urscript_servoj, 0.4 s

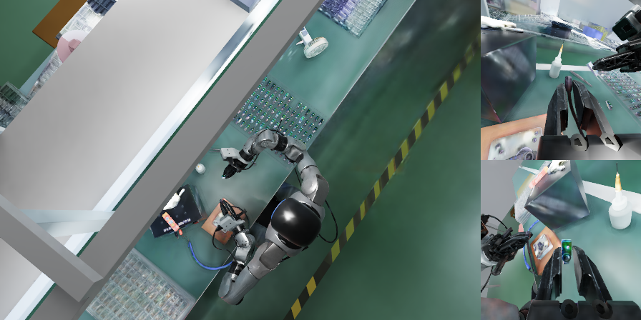R joints -50 -34 11 0 74 76 19, 298 -2 127, 16 87 -46, 69 -43 -58, 12. L joints -19 81 -70 -53 -52 -28 49, 243 91 128, 91 -36 -18, -30 -91 29, 8. Camera 164 82 1460, 9 -12 -99, -80 -60 0
servoj([-0.8683, -0.5910, 0.1919, 0.0012, 1.2934, 1.3233, 0.3291]) # right
rq_move(217) # right
servoj([-0.3321, 1.4180, -1.2136, -0.9300, -0.9146, -0.4840, 0.8565]) # left
rq_move(231) # left

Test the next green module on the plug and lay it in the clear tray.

servoj([-0.8683, -0.8566, 0.4024, -0.0078, 1.0226, 1.0732, 0.7521]) # right
rq_move(255) # right
servoj([-0.3347, 1.5991, -1.2215, -0.8417, -0.7915, -0.4601, 0.6517]) # left
rq_move(255) # left
